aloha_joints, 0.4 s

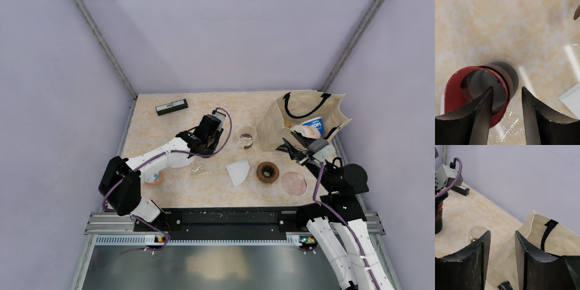R joints 12 19 30 2 -24 -16, 221 -198 329, 79 58 20, 49 -79 36, 30. L joints -41 90 65 -22 -17 -6, 338 77 127, 68 -21 -70, -41 -90 -13, 34. Camera -106 20 854, 50 3 -87, 1 -100 -3
[-0.721, 1.571, 1.134, -0.378, -0.303, -0.103, 0.39, 0.204, 0.333, 0.531, 0.039, -0.419, -0.287, 0.34]

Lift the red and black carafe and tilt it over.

[-0.724, 1.568, 1.131, -0.377, -0.305, -0.104, 0.00, 0.244, 0.359, 0.518, 0.056, -0.400, -0.253, 0.94]
